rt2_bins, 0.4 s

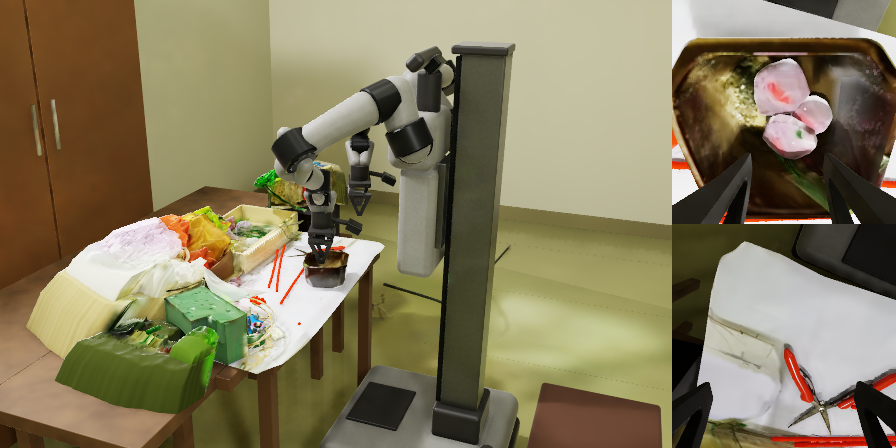R 249 -250 137, 0 0 -100, -36 93 0, 89. L 262 10 74, 0 0 -100, -27 96 0, 45. Camera -436 1681 831, 34 -87 -34, -93 -37 0

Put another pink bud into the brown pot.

0 128 128 128 128 128 128 0 166 180 141 138 98 134 89
